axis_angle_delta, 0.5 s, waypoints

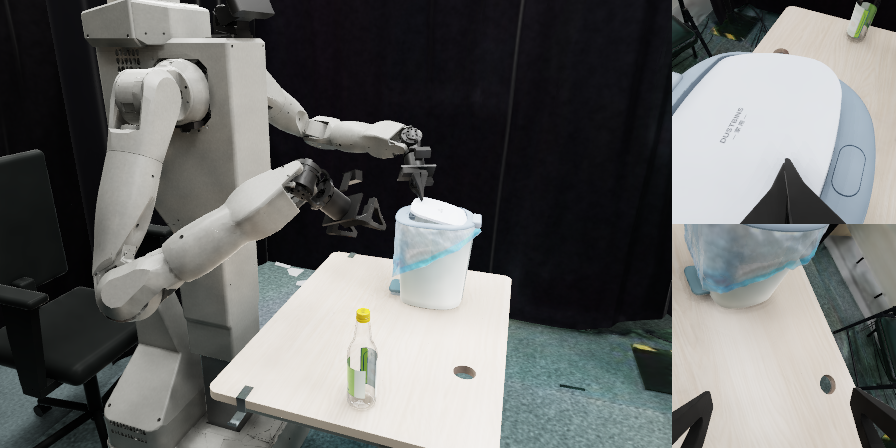R 472 -90 293, 52 55 -66, 86 -35 38, 89. L 539 222 289, 34 -73 -60, -91 -43 0, 0. Camera 771 -1126 698, -32 88 -34, 94 34 0

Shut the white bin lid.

right position: -3.0 -8.7 -3.7; rotation: 0.67 -0.13 -0.73 18.2; gripper: 8.9
left position: -0.6 -0.3 -2.5; rotation: 0.36 0.21 0.91 2.8
